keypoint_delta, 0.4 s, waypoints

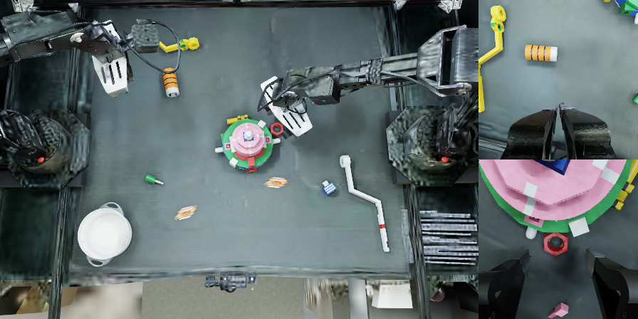R 99 949 327, -1 100 -1, -53 1 85, 63. L -246 817 389, 19 98 6, 27 1 -96, 0. Camera 990, 0 97 24, 100 0 0

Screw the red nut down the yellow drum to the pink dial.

R502502498502500497498500505 L499501498500500503501499503
